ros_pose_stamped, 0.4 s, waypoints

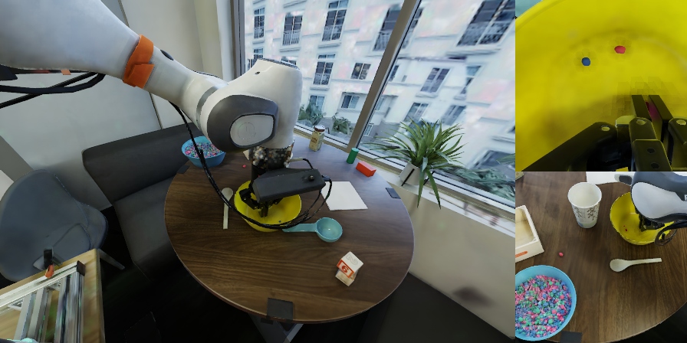R 571 -50 27, -3 -1 -100, -95 30 2, 8. Camera 364 -279 397, 49 62 -61, 80 -60 4
pose: {position: {x: 0.5711, y: -0.0501, z: 0.0271}, orientation: {x: 0.593, y: -0.805, z: -0.003, w: 0.014}}
gripper: {position: 0.0079}

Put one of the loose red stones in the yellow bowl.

pose: {position: {x: 0.5846, y: -0.0485, z: 0.0283}, orientation: {x: 0.593, y: -0.805, z: -0.001, w: -0.001}}
gripper: {position: 0.0000}
